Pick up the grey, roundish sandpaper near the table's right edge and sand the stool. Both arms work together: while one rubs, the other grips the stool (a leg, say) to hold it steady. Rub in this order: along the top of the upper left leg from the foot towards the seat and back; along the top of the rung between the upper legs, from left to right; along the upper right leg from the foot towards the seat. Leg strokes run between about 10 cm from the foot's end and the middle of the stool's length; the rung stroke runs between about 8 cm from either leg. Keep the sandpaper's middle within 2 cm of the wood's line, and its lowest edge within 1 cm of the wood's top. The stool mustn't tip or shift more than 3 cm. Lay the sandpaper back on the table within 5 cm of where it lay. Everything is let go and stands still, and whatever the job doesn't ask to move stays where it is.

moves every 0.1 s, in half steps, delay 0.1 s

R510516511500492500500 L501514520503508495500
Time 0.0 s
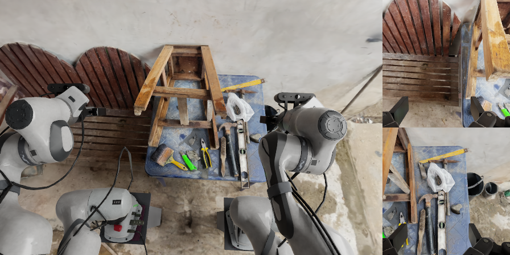C566 R585687343502588547600500494088e563639194 L401683350502587549600499499089e415640200

R517534520500484500500 L503528538507516491500
R526548531500476500500 L506542556511524488500
R529560536500472500500 L511550567512528484500
R530562540500470500500 L520552572512530482500
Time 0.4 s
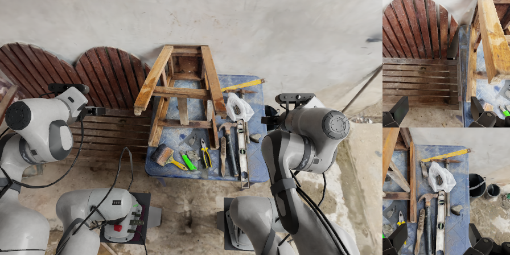C566 R587692345498588547600501502088e566636197 L400688355508585552600496492089e411637202

R530564540502470498500 L522550574511530480500
R528562541502468498500 L522548574512530482500
R528562539501468496500 L520546574512530482500
R527562537501468496500 L520546572512530482500
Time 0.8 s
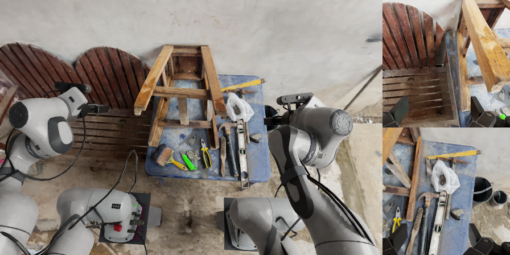C566 R591701350490588546599502517088e573630204 L402695365522581555597489478089e400632211

R529560536501468496500 L520546572512530484500
R529560536502468498500 L518542574512530484500
R531558538502468498500 L517540576512530484500
R531558538502468498500 L517538578512530484500
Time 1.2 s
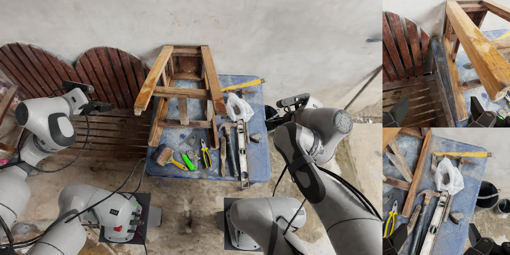C566 R595711354484588544595502531088e580625212 L405703373536575555591483463089e387628222

R532558540501466496500 L517538580512528486500
R530560538501466496500 L517538580514528486500
R530560538502466498500 L517538580514528486500
R528560539502468498500 L519538578514528486500
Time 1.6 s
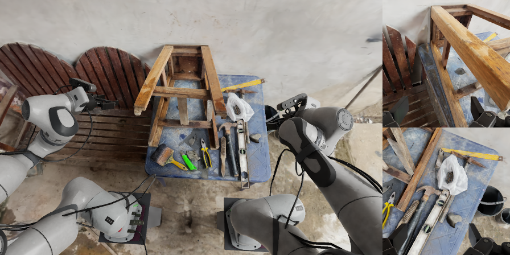C566 R598720357477588541588501547088e589622222 L408710382550569553584479449089e374628236

R528560539502468500500 L519538578514526486500
R527560537502468498500 L521538578514526486500
R527562535502466498500 L523536578514526484500
R527562535502466498500 L525534577516526482500
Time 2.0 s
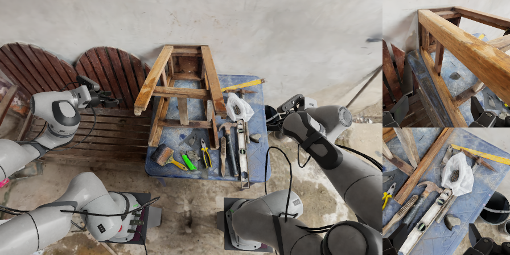C566 R601730361470588536580502560088e596620234 L410718391560564549575478438089e362632251

R527564533504466497500 L528530575515526480500
R527564533504468497500 L530530573515526480500
R526564531504470497500 L534530570513526480500
R524564529504476497500 L536532570513526480500
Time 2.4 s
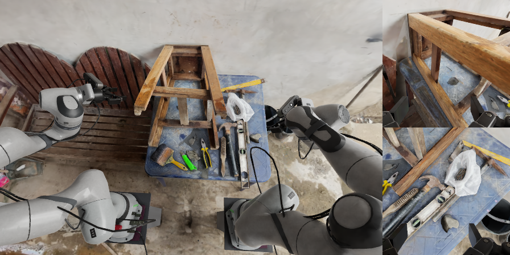C566 R604740363464588531569502573088e601620246 L414725400568557545566478429089e353640264

R524562529504482497500 L536534570513528480500
R522564527504488497500 L536536570513528480500
R520564526504490497500 L536540570511528480500
R517566522504490497500 L536542570511526480500
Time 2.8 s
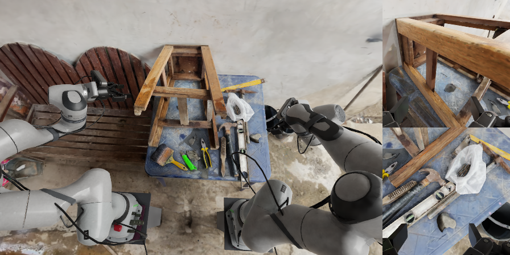C566 R606751366463589528563502578088e606622256 L419731408577550539556477420089e347650276

R515566522504490499500 L536542570512526482500
R511566521504490501500 L538544569514526482500
R509568521506488501500 L538544569514526482500
R507570521506488503500 L538546569512524482500
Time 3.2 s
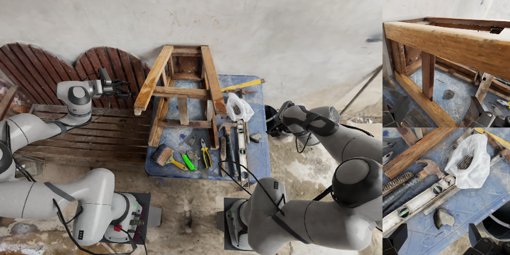C566 R608760366464590525560502580088e611625263 L424737416584544532545478414089e344662288

R505574522506488503500 L538548569512524482500
R503576522507490505500 L538550568512524482500
R503576520507490505500 L538550568512524484500
R502578518506490503500 L540552567512524484500
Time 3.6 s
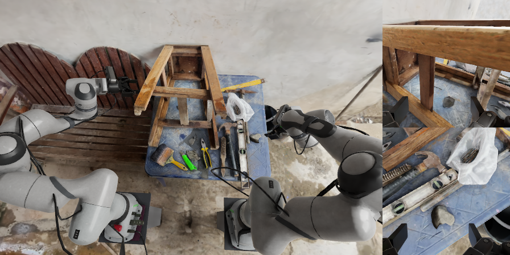C566 R609771366462589523556502583088e618632268 L430744423590536525534479408089e345674299

R502578518506490503500 L540552567512524484500
R500580516506490503500 L540554567510524486500
R500580514506488501500 L540554567510524486500
R500576514506490501500 L537552564510522486500
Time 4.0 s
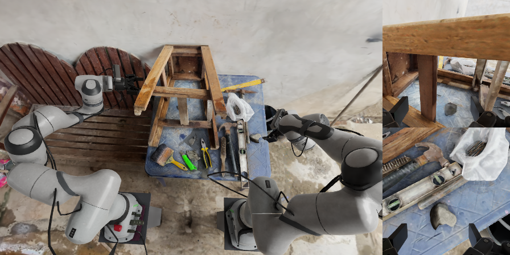C566 R608781366460589522552502585088e625639272 L436750431594530516522482404089e349686310

R502568512506490501500 L532548558509520489500
R502558514506492501500 L527544551509516491500e569554575
R504540514506494499500 L515534538507512493500e556528557
R504534514506494499500 L511524533505510495500
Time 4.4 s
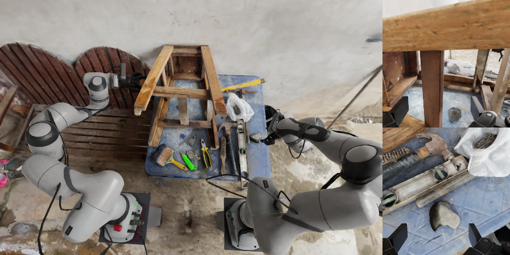C566 R608790365458588521549503587088e629645275 L441757437596525510514484402089e356695319

R504530512506496497500 L508512529505510495500
R506528511506496497500 L508508527505508495500
R505528509506496497500 L509508525503508494500
R505528509504494497500 L511512523503508494500e548512538
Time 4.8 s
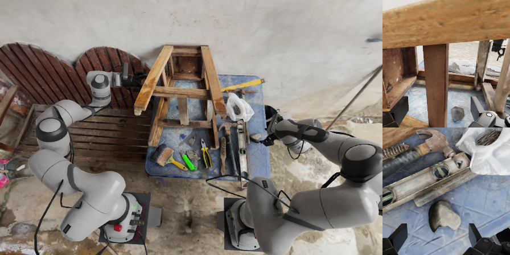C566 R607792365458588521548502588088e631647276 L443758439597524507510486402089e361697323

R505528509504494499500 L513514522503508494500e550510540
R505528509504496499500 L513514522505506493500
R506524511504496499500 L509506521503506495500
R506518511506496497500 L504500518503504495500
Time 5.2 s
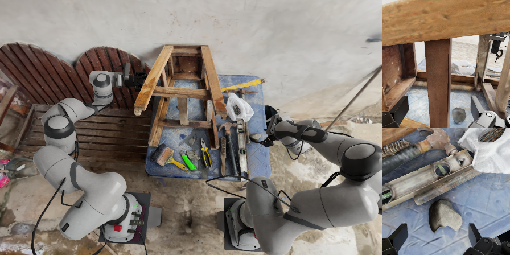C566 R607795364457588520547503588088e631649277 L445760441597522504508487401089e365698327

R506514511506498497500 L500498512e525498519
R506510511 L497498510e520498513
R505510509 L499500506
R505510509 L499498506
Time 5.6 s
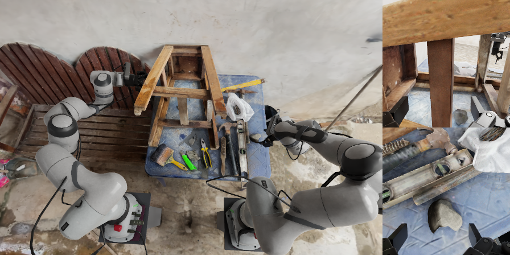C566 R607796365458588521547502588088e632650277 L444761442598520504507487401089e367699328

R505508507 L501496506
R503506508 L501496504
R503504506
hold
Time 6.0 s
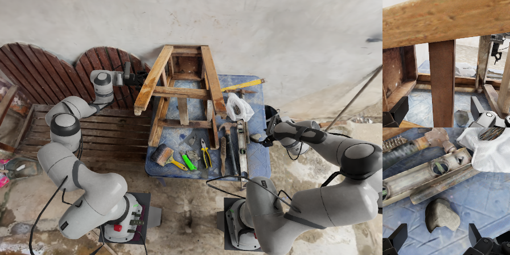C566 R608797366458588522546500589088e633651278 L445760443598520504506488401089e369699329

hold
L497502496
hold
hold
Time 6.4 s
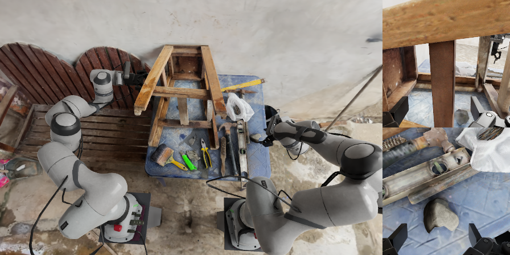C566 R608797366458588522546500589088e633651278 L444760443598521504506488401089e369698329

hold
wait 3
R496508501 L532504498
R490520503498498498500 L562508497
R491522505 L568510499
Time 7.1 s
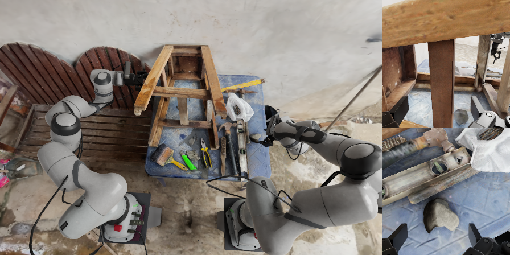C566 R608798366458588522546500589088e633652279 L446761441598520502505487401089e370698330

R487528510 L580514507500498502487
R489528512 L574514512500496502487
R491526511500500500500 L568514513502494502489
R493522509 L554512513502494500500e524494515
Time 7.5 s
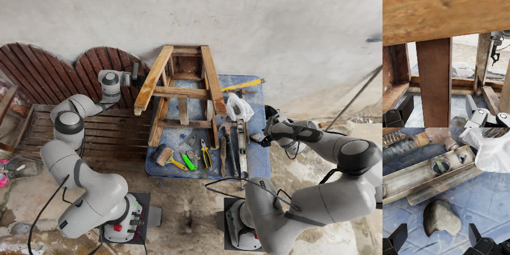C566 R606801367459589520544500590088e633653282 L458763441598521501504487401075e373698332

R493526511 L532508512502494500500e518490512
R491528511 L514508512
R491528511 L502506512501496504500
R493522509 L495502511501496504500
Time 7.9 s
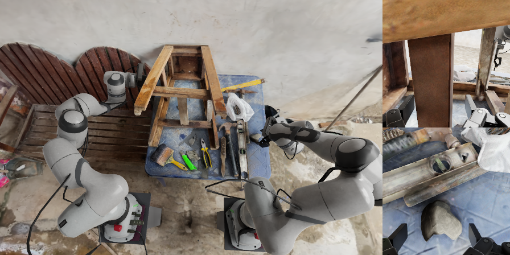C566 R605805367459589520543499590088e633656284 L462763441598519502504487401075e375698333

R493518509 L497502510501496504460
R495516509 L499504510501496504460
R495518509 L501504508501496504460e511482507
R493520509 L503504506500498502460e511482507
